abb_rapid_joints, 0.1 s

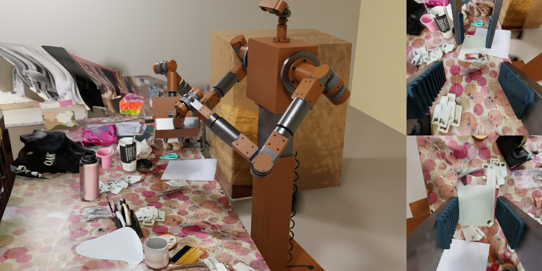R joints 148 -111 -97 -79 17 122 -40, 467 13 266, 12 40 -91, 95 -31 -1, 40. L joints -136 -74 130 -98 -82 85 42, 485 89 289, -13 -76 -64, -98 18 -1, 57. Camera 945 1677 904, -32 -88 -34, -94 34 0
T_ROB_R: MoveAbsJ [147.8,-110.6,-96.8,-79.3,17.2,122.5,-39.9], vmax, fine, tool0;
T_ROB_R: g_MoveTo 39.9;
T_ROB_L: MoveAbsJ [-135.9,-74.3,130.0,-97.9,-81.7,84.8,42.0], vmax, fine, tool0;
T_ROB_L: g_MoveTo 57.4;

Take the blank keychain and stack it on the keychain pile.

T_ROB_R: MoveAbsJ [149.7,-111.4,-96.7,-77.0,18.6,122.2,-41.9], vmax, fine, tool0;
T_ROB_R: g_MoveTo 37.4;
T_ROB_L: MoveAbsJ [-138.4,-76.5,130.7,-94.5,-83.6,86.7,44.5], vmax, fine, tool0;
T_ROB_L: g_MoveTo 57.7;
